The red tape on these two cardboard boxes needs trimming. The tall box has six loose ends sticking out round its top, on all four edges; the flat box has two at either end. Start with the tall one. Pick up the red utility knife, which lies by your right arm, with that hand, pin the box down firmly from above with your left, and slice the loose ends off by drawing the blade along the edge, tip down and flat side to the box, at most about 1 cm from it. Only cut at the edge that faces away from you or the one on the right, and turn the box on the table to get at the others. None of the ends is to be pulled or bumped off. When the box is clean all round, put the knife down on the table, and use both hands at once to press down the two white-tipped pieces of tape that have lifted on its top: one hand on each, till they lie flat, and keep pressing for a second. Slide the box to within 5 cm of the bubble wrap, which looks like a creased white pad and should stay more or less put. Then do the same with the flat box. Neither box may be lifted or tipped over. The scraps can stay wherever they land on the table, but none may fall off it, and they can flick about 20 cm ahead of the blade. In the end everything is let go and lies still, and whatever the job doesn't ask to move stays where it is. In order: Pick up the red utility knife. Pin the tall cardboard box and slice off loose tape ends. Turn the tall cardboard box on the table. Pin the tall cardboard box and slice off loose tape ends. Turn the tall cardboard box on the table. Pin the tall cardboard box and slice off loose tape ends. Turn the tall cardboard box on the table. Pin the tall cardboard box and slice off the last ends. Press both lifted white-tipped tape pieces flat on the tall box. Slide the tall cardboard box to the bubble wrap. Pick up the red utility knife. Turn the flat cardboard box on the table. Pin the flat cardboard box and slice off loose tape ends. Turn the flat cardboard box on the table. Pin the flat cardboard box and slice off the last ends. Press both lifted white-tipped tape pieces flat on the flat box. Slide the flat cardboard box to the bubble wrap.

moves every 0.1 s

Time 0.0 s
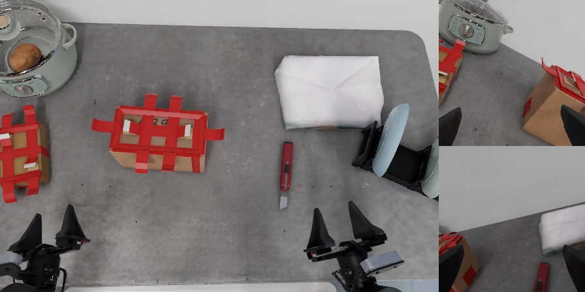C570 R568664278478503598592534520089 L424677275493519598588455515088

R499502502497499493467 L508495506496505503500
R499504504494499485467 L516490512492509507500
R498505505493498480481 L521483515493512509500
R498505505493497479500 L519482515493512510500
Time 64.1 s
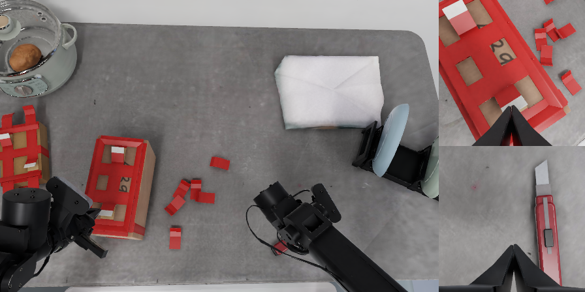C570 R556698274531593521545505411000 L449671273531585542582499442000

R474495505497505510500
R469493508497506511500
R462492510497506514500
R473495506498504510500
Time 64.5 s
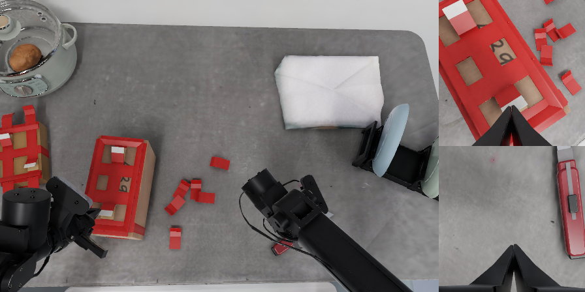C570 R545695278519597517538509408000 L449671273531585542582499442000

R473495506497504510500
R468493508497505511500
R462492510497506513500
R473495506497505510500
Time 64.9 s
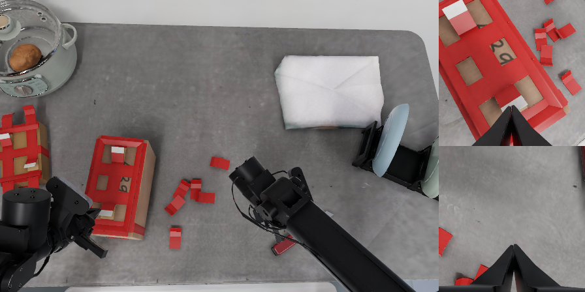C570 R534692281508599514531511406000 L449671273531585542582499442000

R473495506497505510500
R468493508497505512500
R461491510497506514500
R472494507498504510500
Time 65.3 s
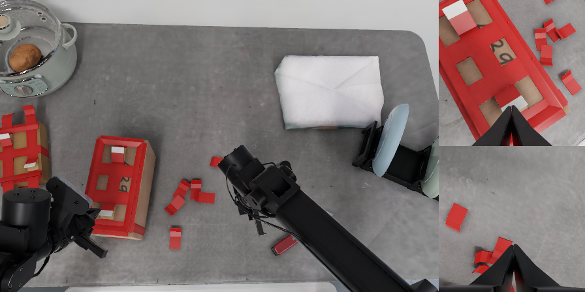C570 R523689285496599512524512404000 L449671273531585542582499442000

R472495507498504510500
R467493510497505512500
R460491511497506514500
R471494507497504510500
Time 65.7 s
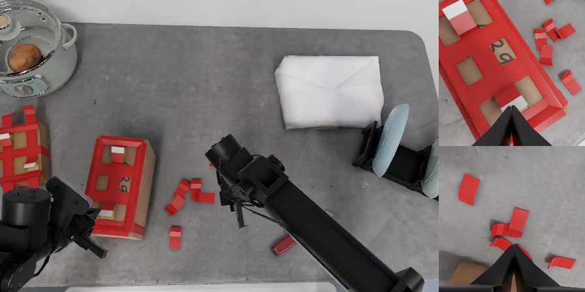C570 R511686288484598510516513402000 L449671273531585542582499442000

R471494507497504510500
R467493510497505512500
R461492511497506514500
R471494508498504511500
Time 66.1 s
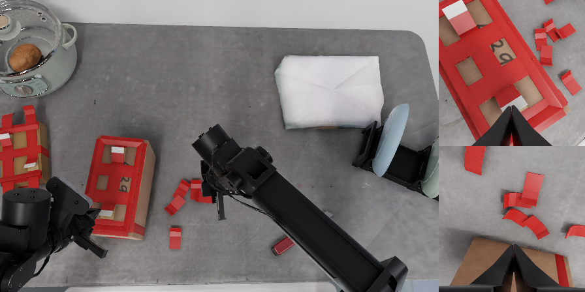C570 R500683292472596509508512401000 L449671273531585542582499442000

R470494508498504511500
R466492510497505512500
R459491512497505514500
R470494507497504510500
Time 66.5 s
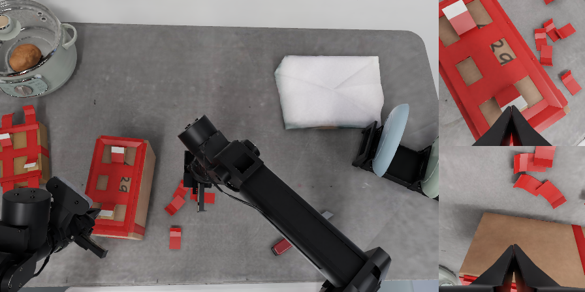C570 R489680296461592510499511401000 L449671273531585542582499442000

R471493508498504511500
R466491510497505512500
R460490512497505514500
R470494507497503511500
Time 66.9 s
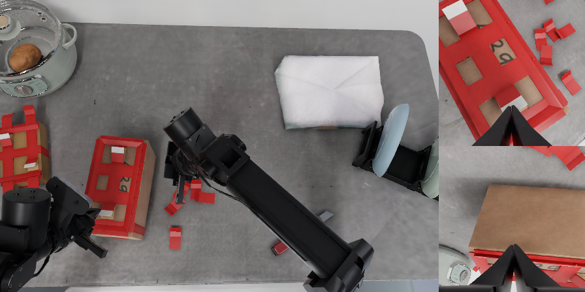C570 R477677299451586511491508401000 L449671273531585542582499442000

R470494508497503511500
R465491511498504513500
R461491511498505514500
R470493507497503511500
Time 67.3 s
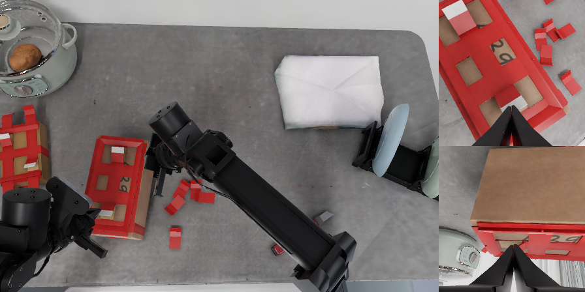C570 R466674303441579514484505401000 L449671273531585542582499442000

R474494507497503510500
R477495506498502509500
R477495505498502508500
R480496504498501507500
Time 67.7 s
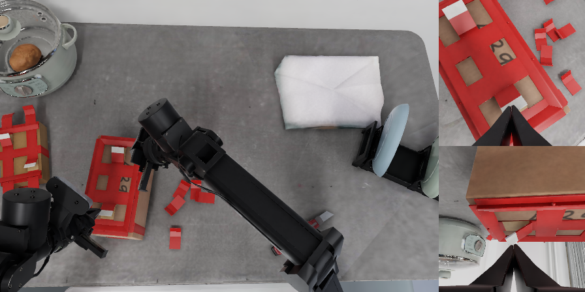C570 R459672306435574515479502402000 L449671273531585542582499442000

R483497503498500506500
R486498502498500505500
R487499501499500505500
R487499501499500505500
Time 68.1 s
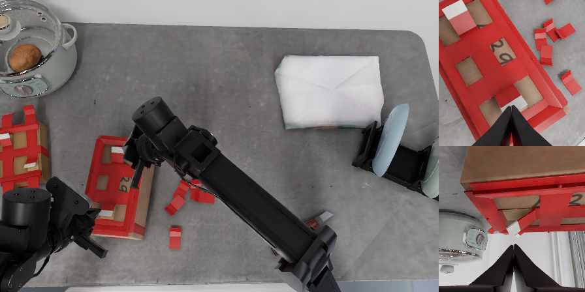C570 R455671307432572517477501403000 L449671273531585542582499442000

R487499502499499505500
R488500502498499504500
R490500501498499504500
R493501499498499503500
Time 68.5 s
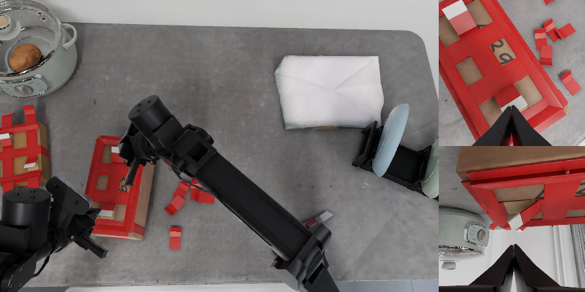C570 R453671308431570517475499403000 L449671273531585542582499442000

R495501498499498502500
R495502498
R495502498
R495502498
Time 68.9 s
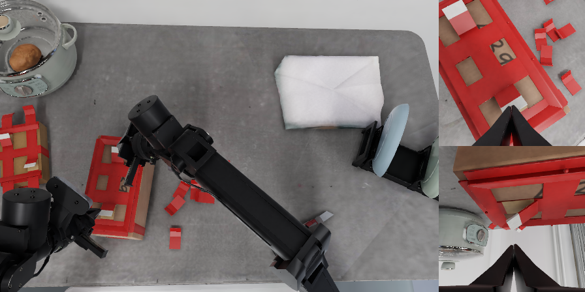C570 R453671308430570516476498403000 L449671273531585542582499442000

R496501499
R497499499
hold
hold
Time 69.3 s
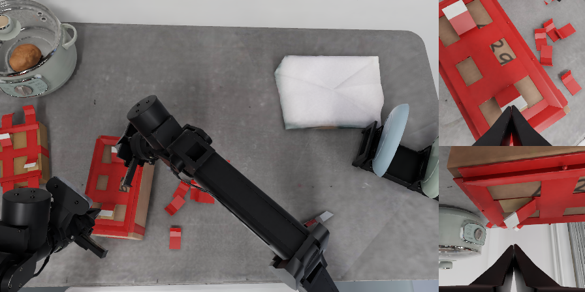C570 R452671307429569515477498403000 L449671273531585542582499442000

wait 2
R499510500 L502510501
R497519500 L503521502
R498521500 L502524502
R499515501 L501520503
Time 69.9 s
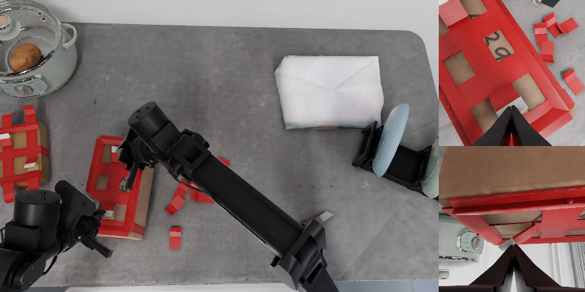C570 R451678307429569514478497403000 L450678273532585541581498442000

R502516500500501500500 L500516502
R505520500499502498500 L499517500
R508523498497502494500 L496515496497499503500
R511525497496503492500 L495512493495498504500
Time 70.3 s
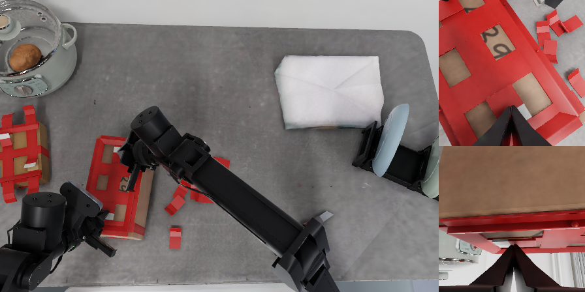C570 R451681307428568515478498403000 L450682273532585542581499442000

R513529496495503490500 L493513491494498504500
R514532496494503489500 L493514490493498504500
R516535496493503488500 L493514490493498504500
R517537495493504488500 L492515488492498505500
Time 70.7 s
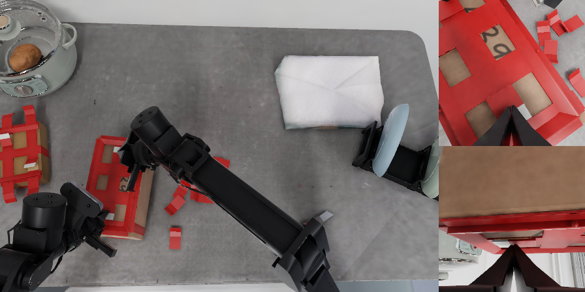C570 R451681307428568515478498403000 L450682273531585542581499442000

R518539494493504487500 L491516487492498505500
R519541494492504486500 L490518486491498506500
R520544494491504485500 L490519485490498506500
R521546493491504484500 L489520484490498506500
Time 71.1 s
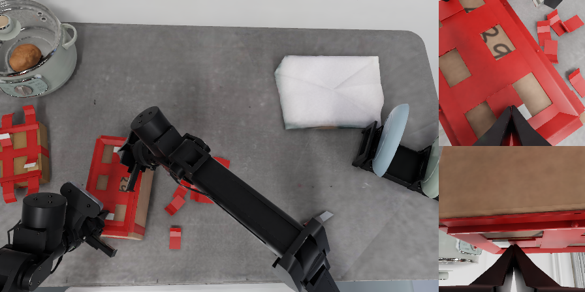C570 R451681307428568515478498403000 L450682273531585542581499442000

R521545493491504484500 L489519484490498506500
R521545493491504485500 L490519484490498506500
R521545493492504485500 L490519484490498506500
R520543494492504485500 L489519484490498506500
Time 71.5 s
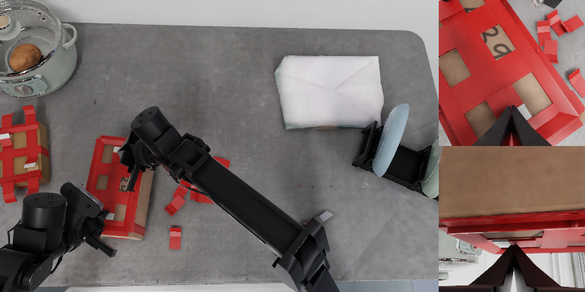C570 R451681307428568515478498403000 L450682273531585542581499442000

R520543494492504485500 L489519484490498506500
R521545493492504485500 L490519484490498506500
R521544494492504485500 L490519484490498506500
R520543494492504485500 L490519484490498506500
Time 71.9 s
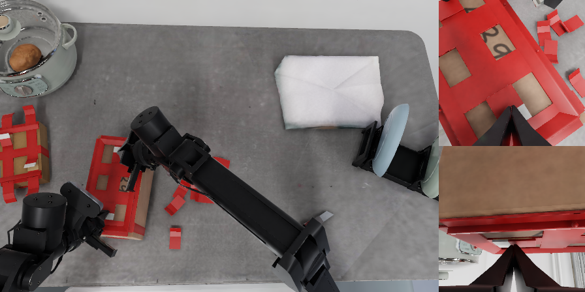C570 R451681307428568515478498403000 L450682273531585542581499442000

R520544493492504485500 L489519484490498506500
R521545493492504485500 L489519484490498506500
R520543494492504485500 L490519484490498506500
R520543494492504485500 L490519484490498506500
R521545493491504484500 L489519484490498506500
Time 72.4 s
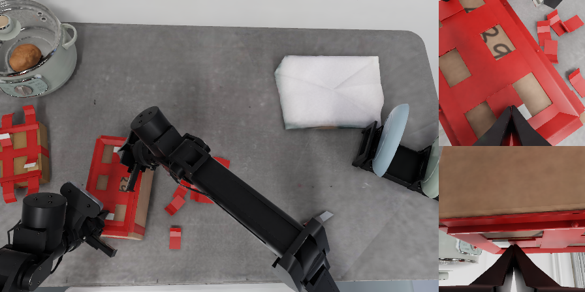C570 R451681307428568515478498403000 L450682273531585542581499442000

R521544494492504485500 L489519484490498506500
R521545493492504485500 L490519484490498506500
R520543494492504485500 L490519484490498506500
R520543494492504485500 L490519484490498506500
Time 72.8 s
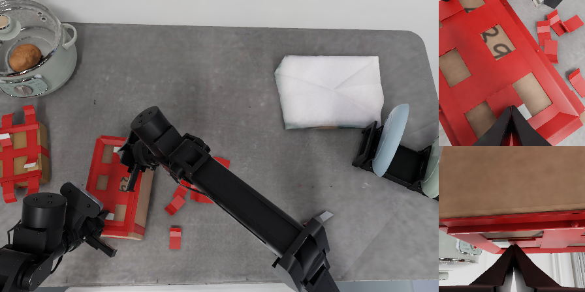C570 R451681307428568515478498403000 L450682273531585542581499442000

R521545493491504485500 L489519484490498506500
R521544494492504485500 L489519484490498506500
R520543494492504485500 L490519484490498506500
R515532495494503489500 L495508492495499503500
R511521497496502492500 L500497499500500500500
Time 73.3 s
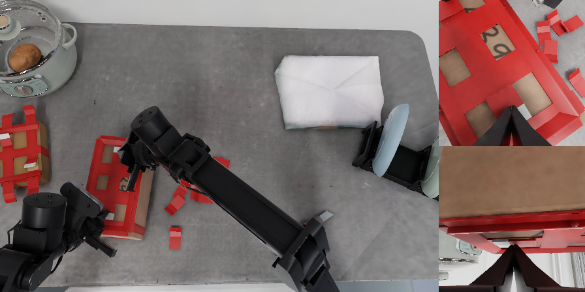C570 R451681307428568515478498403000 L450682273531585542581499442000

R506513498497501495500 L497485500500502500540
R502503500499500499500 L494473501500504501540
R504490498 L490479506503512500540
R507477497 L486494508504518499540
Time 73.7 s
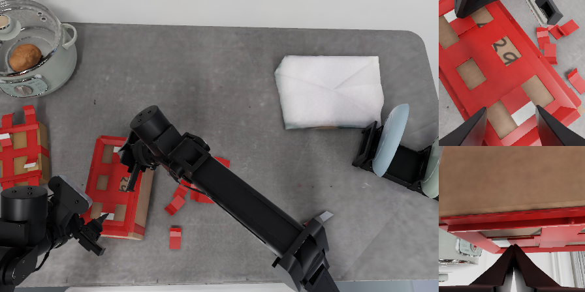C570 R451679307429569514478497403000 L446675275535584541577500436050

R507479498 L491501504502515500538
R519493493500498493540 L492498505504517499523
R532505488500495487540 L488498508505520499508
R526504491501496490540 L492500505504515499500
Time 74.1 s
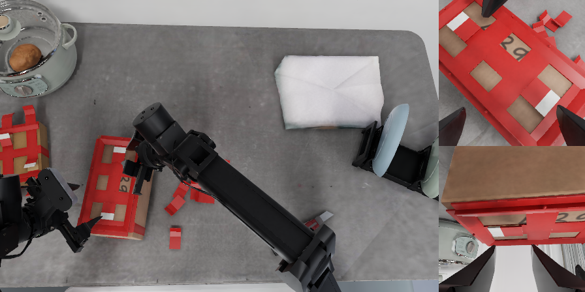C570 R457676303434574511482498402037 L441675278543582537563503422080

R528505492502496490525 L493499505504517499500
R533508489502495488512 L489498508505520498500
R539510486502495486500 L485500509506522498500
R539509487503495486500 L486499508506524498500
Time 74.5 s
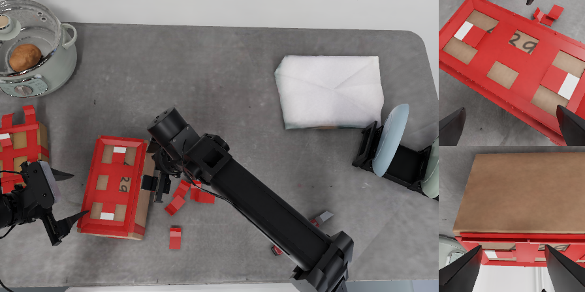C570 R469678299444582509489503401056 L435675283552579533543509410080

R538510488503494486500 L486499508506524498500
R538510488502494487500 L487499507506524497500
R538510487502494487500 L487499507505524497500
R537509488503495487500 L487499507505524497500
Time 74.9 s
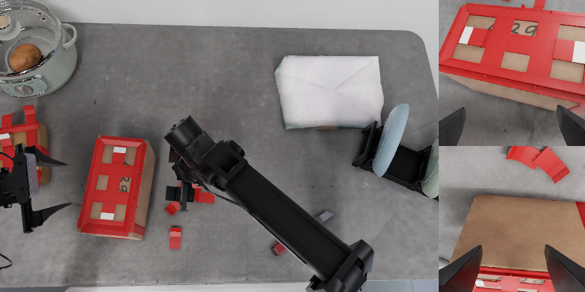C570 R482682294456590507497506400056 L428675288561576523516516403080

R536508488503495487500 L487500505505524497500
R536508488502495487500 L488500504505523496500
R536508489502495487500 L496512501499517495500
R536509489502495488500 L503524497494510494500
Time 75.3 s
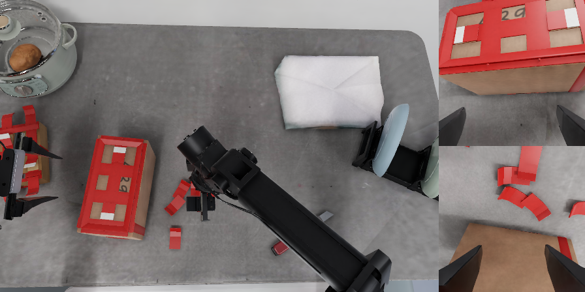C570 R494685290468595506505508401056 L423679291567573511493521403080

R533508489502495489500 L509532495491505494500
R531506491502495489500 L511536494490502494500
R524504493502496491500 L510529495491500495500
R524504493502497491500 L510529496491499495500
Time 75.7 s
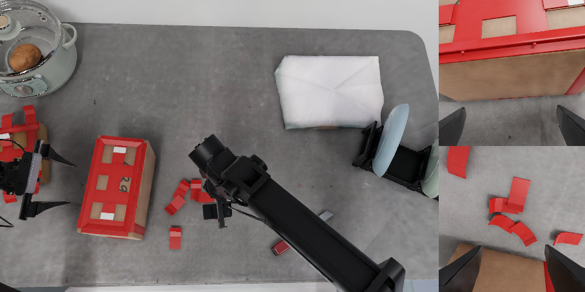C570 R502688287478597507512510401056 L426691290571570503490514401080

R526505492502497491500 L512532496490499495500
R524504493501497492500 L511529495491499495500
R524504494502497492500 L510528495490499495500
R526504492502497491500 L511531495489499495500
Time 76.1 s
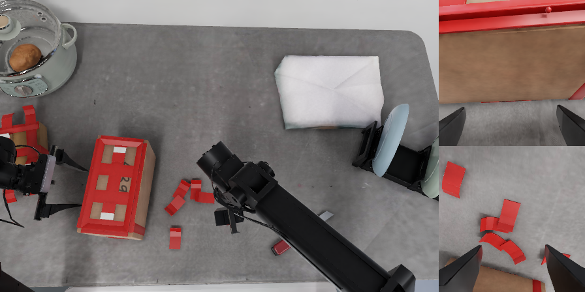C570 R510690284485599507517510402056 L429703290574567497491506401080

R523503494502498492500 L511528494490500495500
R524504493502497491500 L515514494494499497500
R528505492502496490500 L519503494496499497500
R530505491502496489500 L525498490496494498500
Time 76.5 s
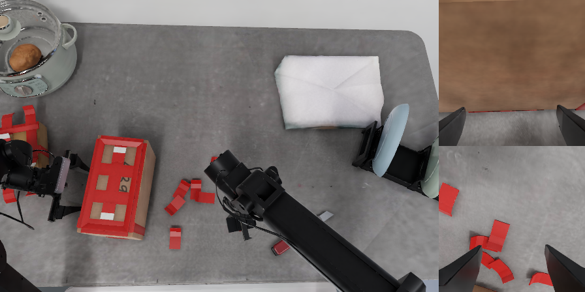C570 R517692281493599509523510403056 L434709289575566495492502400080

R531505491502496489500 L527498486497488498500
R530505491502496489500 L533498484497483497500
R529504492502496489500 L541497484496480495500
R520502495501497492500 L530496490496487495500
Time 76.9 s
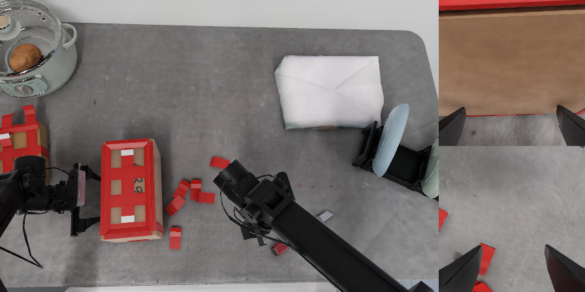C570 R526694278503599510529509405056 L444709284573567509510503401081

R520501495501498493500 L530496493496486495500
R524503493502497492500 L535497492497483495500
R521502495502498493500 L531496494497486495500
R519501496502498493500 L531497497497486495500
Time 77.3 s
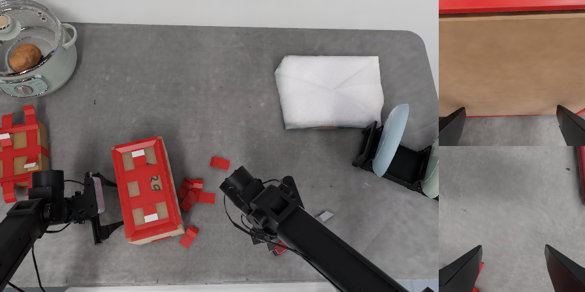C570 R531696276509599511532508406056 L454709282572567521528501404081

R521502494502497492500 L535498497498482496500
R519501495501498493500 L529497498498486496500
R518501496501498493500 L529497502498485496500
R521502495502497492500 L534499504499483498500
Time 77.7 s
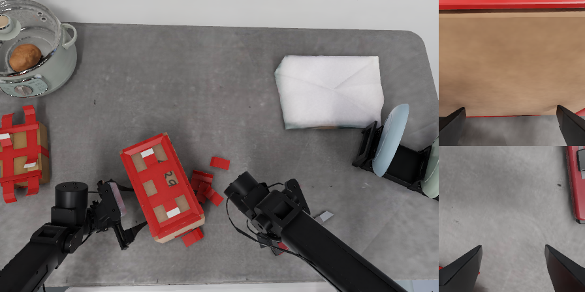C570 R536697275514598513535507407056 L466709281567566534545500411081

R519500496502498493500 L527498504500486498500
R518500496502498493500 L527497506499485497500
R521501495502497493500 L531498508499482498500
R518501496501498494500 L525498509501485499500
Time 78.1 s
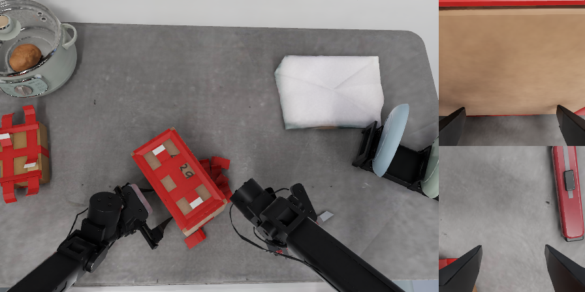C570 R542698273519597514538506408056 L477709282560567545560499420081

R517500497502498494500 L525498511501484498500
R518501495502498493500 L530498514501481499500
R516500496501498494500 L524497513501485499500
R516500496501498494500 L523496516501484498500
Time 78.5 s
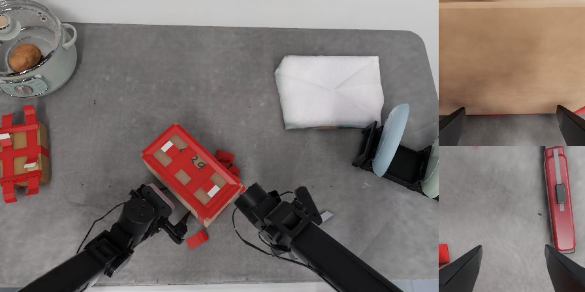C570 R545699272523596515541505409056 L486710285550568554573500432081

R518500496502498493500 L529496520501481498500
R516500497502498494500 L523495517502485498500
R515500497502498494500 L521495519502484498500
R517500496502498493500 L526496524502481499500
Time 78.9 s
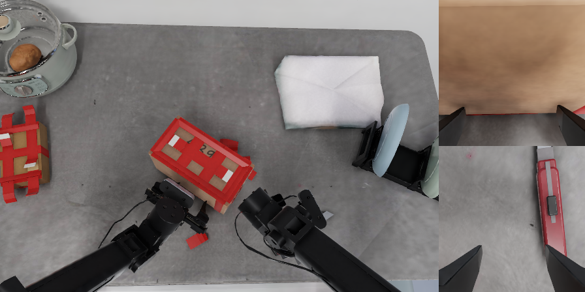C570 R549701270527595517543504410056 L496710291539568562585500447081

R515499497501498494500 L520496521503484499500
R515499497501498494500 L517496522502484498500
R518500496502498493500 L521497526502481499500
R516500496502498494500 L516497523502484499500
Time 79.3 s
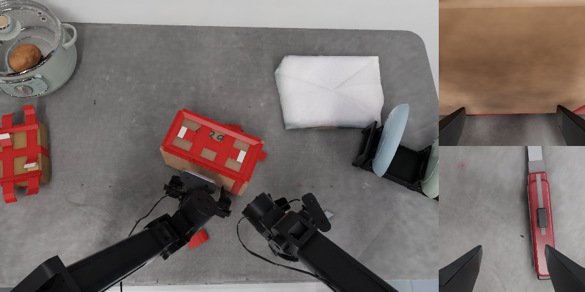C570 R553701269531593518545502411056 L505710299527567569593500463081

R514499498502498495500 L511498526502487500500
R513499498502499495500 L512499532502487500500
R512498498501499495500 L509499528503490500500
R512498498501499495500 L504499530502494500500
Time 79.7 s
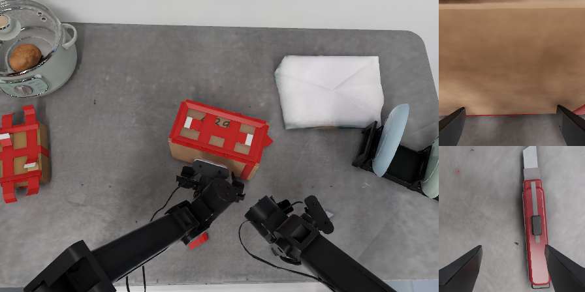C570 R556702268533592520547502412056 L511710307520567571596500472081

R513499497501499495500 L503499537502496501500
R512499498501499495500 L502499534502497500500
R512498498502499495500 L502500533502497501500
R513498498502498495500 L505501537502497502500
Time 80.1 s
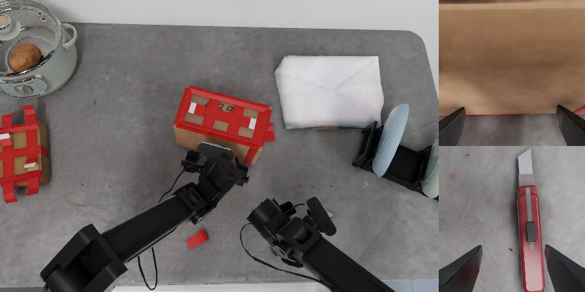C570 R558703267536591520548501412056 L513710318519567572597500474081

R512498498501498495500 L503500533502498501500
R512499498501499495500 L502500533
R513499497502499495500 L504501537
R512498498502499495500 L504501532
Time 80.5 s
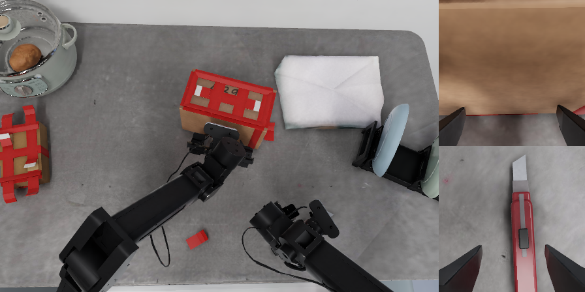C570 R561703266538590521549500413056 L516710330519567572597500474081

R511498499502499496500 L502502529
R511498498501499496500 L502502527
R511498498501499496500 L502502526
R510498498501499495500 L500503523
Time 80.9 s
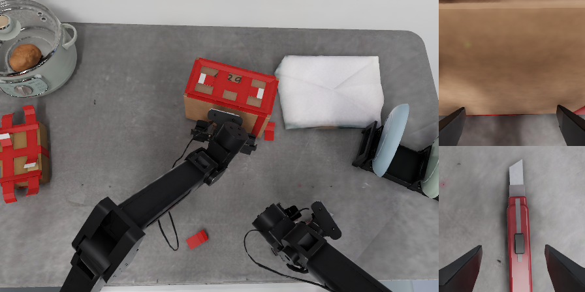C570 R562704266539589522550499413056 L518710338519567572597500474081

R509498499501499496500 L498503515
R509498499501499496500 L498503514
R508498499501499496500 L498503514
R509497499501499496500 L498503515
